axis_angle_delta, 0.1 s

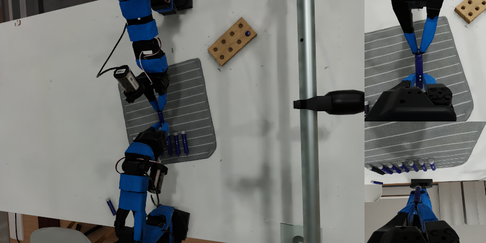R -14 -17 109, -2 87 -49, -100 0 3, 4. L -10 30 90, 0 -50 -87, -100 0 0, 11. Camera -263 -25 665, 34 7 -94, -94 -1 -34

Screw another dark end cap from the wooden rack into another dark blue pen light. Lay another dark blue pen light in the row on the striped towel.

right position: 0.0 0.2 0.2; rotation: 0.00 0.87 -0.49 8.7; gripper: 0.0
left position: 0.0 -0.1 0.2; gripper: 0.0
